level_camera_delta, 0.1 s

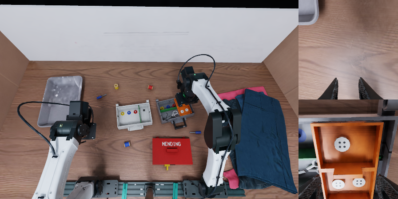R 204 799 375, 0 100 2, 97 -1 25, 58. L -277 704 191, -23 94 24, 97 23 6, 21. Camera 876, 1 89 45, 100 -1 0

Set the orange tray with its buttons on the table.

R500510499498500500501 L500500500500500500500
